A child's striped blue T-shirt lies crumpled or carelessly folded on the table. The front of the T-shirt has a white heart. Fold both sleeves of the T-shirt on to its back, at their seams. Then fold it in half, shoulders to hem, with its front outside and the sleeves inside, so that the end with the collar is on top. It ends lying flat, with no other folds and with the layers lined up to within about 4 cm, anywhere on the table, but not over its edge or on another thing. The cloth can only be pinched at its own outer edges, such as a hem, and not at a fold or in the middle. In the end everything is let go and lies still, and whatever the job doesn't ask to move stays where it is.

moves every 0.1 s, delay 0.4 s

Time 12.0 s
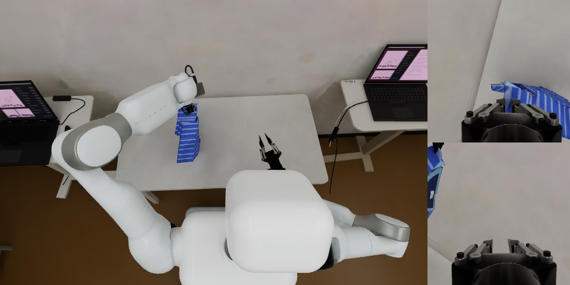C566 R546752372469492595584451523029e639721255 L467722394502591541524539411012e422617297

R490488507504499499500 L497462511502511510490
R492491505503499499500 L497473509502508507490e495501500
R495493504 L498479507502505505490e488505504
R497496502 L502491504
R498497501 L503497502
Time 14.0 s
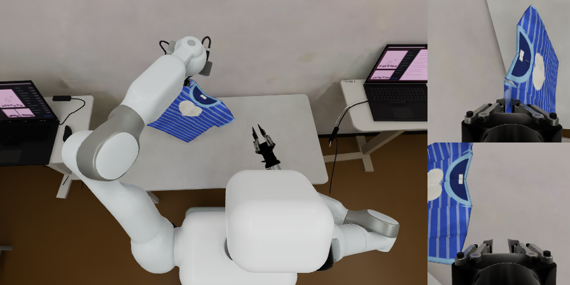C566 R538742378465482592581444520029e636727259 L465690402490588546476543413012e434609291

hold
hold
hold
hold
hold
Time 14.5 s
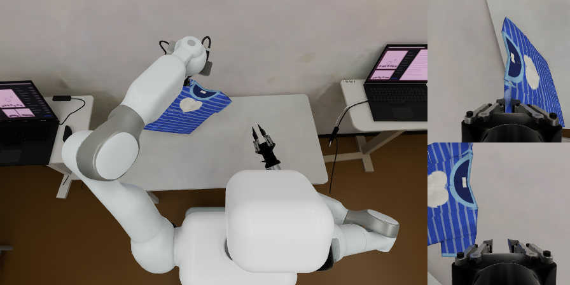C566 R538742378465482592581444520029e636727259 L465690402490588546476543413012e434609291

hold
hold
hold
hold
hold
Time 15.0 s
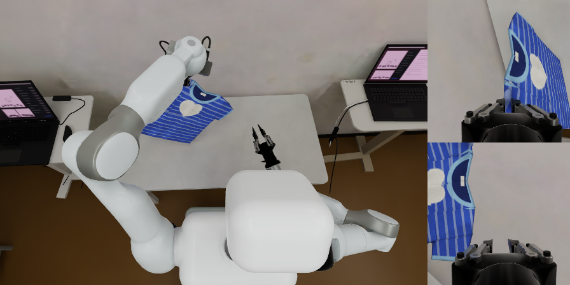C566 R538742378465482592581444520029e636727259 L465690402490588546476543413012e434609291

hold
hold
hold
hold
hold
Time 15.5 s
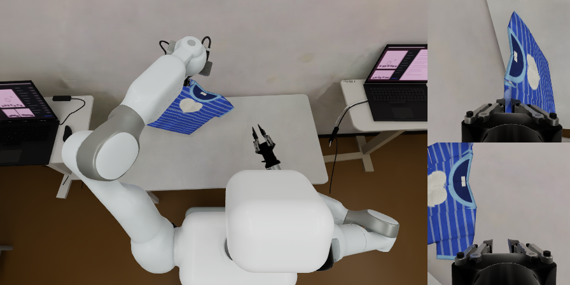C566 R538742378465482592581444520029e636727259 L465690402490588546476543413012e434609291

hold
hold
hold
hold
hold
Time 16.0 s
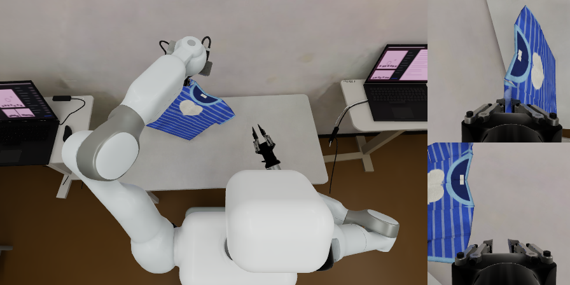C566 R538742378465482592581444520029e636727259 L465690402490588546476543413012e434609291

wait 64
R489499506502500501500
R478498512503500502500
R464497520504500505500
R454496524505500506500
R449495526505501507500
R448495527505501507500
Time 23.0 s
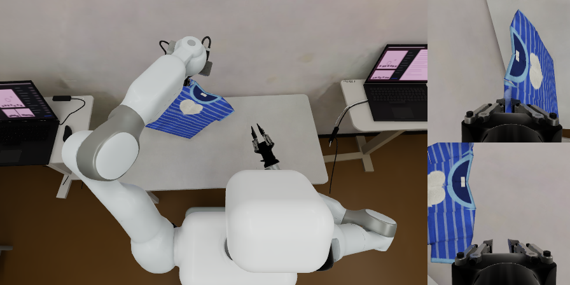C566 R536742379465480592581444519029e633731261 L465690402490588546476543413012e434609291

R456495527505500506500
R464496528504500504500
R476498529
R484498528
R492499523
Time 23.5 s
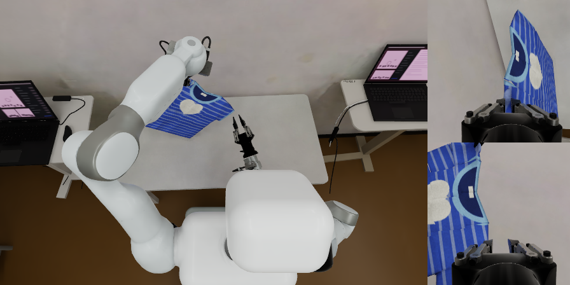C566 R514740391468469590586450513029e614749272 L465690402490588546476543413012e434609291

R495499518
R498499509
R499499503
hold
hold
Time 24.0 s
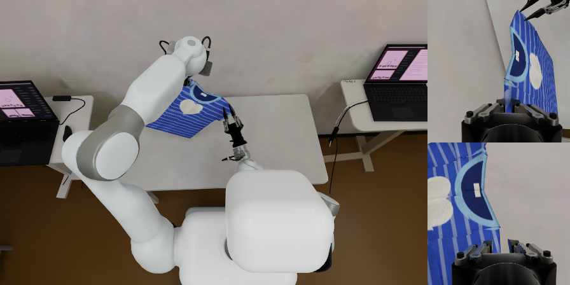C566 R505740404469466589587452512029e601754282 L465690402490588546476543413012e434609291

hold
hold
hold
hold
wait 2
R498500507500497501500
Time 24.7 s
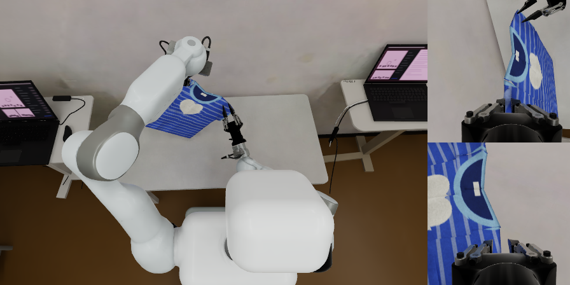C566 R505739405469466589587452512029e600754283 L465690402490588546476543413012e434609291

R496501514499494501500
R499500515500496500500
R500498513
R499500511500500499489
R497499509500500500489
R499499505500500500475
R499500502500500500480
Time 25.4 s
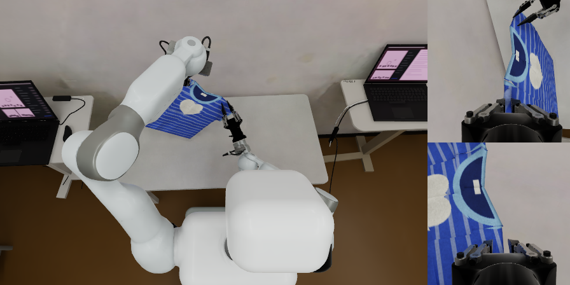C566 R504739410465466587587453517029e600753286 L465690402490588546476543413012e434609291

R500499500500500500489
R500499500500500500489
R500499500500500500489
hold
hold
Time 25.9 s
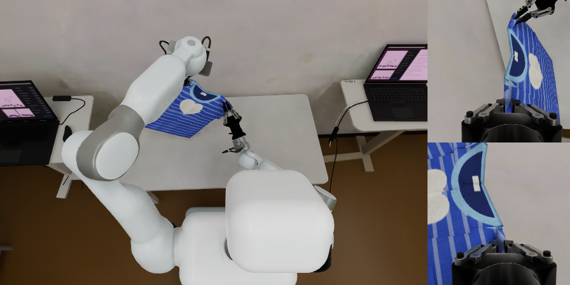C566 R503740413464466587586453517012e599753288 L465690402490588546476543413012e434609291

hold
hold
hold
hold
hold
hold
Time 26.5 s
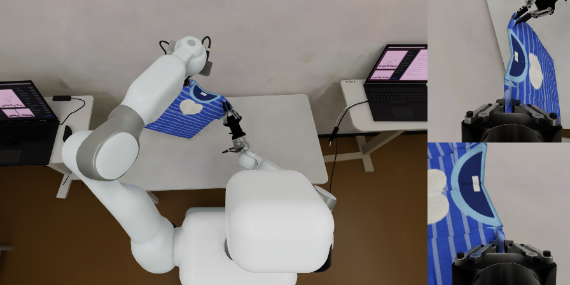C566 R503739413464466587586453517012e599753288 L465690402490588546476543413012e434609291

hold
hold
hold
hold
hold
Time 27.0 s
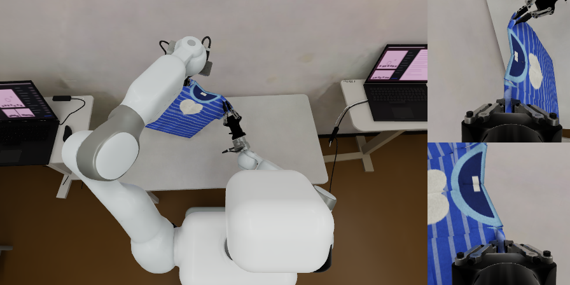C566 R503739413464466587586453517012e599753288 L465690402490588546476543413012e434609291

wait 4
R505495501497499495490 L501504503501500496490
R510490502493497490490 L503507505501500493490
R520477503490494485490 L505514506502500489490
R526471503488493480490 L508517508503501486490e464518507
R531465504488492478490 L506519508502501484490e460522508
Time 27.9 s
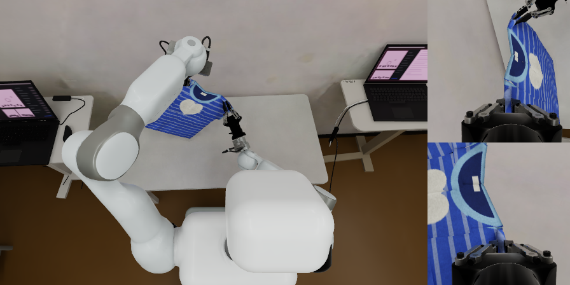C566 R503740413463468588586452518012e601751288 L465690402490588547477544413012e432609291

R530464504488492479490 L508519509503501484490
R531463506488493479490 L509519508503501485490
R530463507488493478490 L509520507502502485490
R529461508489493478490 L509519507503501485490
R529461509489493479490 L508518508503501485490
